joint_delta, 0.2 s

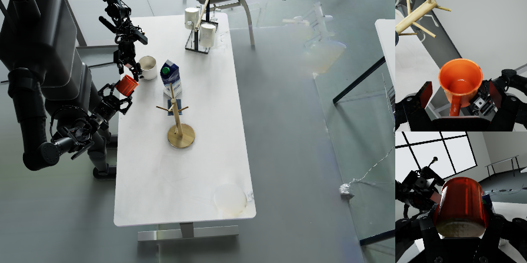R joints 21 -50 7 105 65 46 -6, 287 -100 270, 60 80 8, 77 -54 -35, 66. L joints -55 26 -2 -91 62 -4 -31, 299 -64 281, 12 -99 -7, -52 -12 84, 88. Camera 562 -919 1443, 1 46 -89, 100 -3 0

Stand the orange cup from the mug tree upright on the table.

R501502500501498500500460 L514451469526513488527497
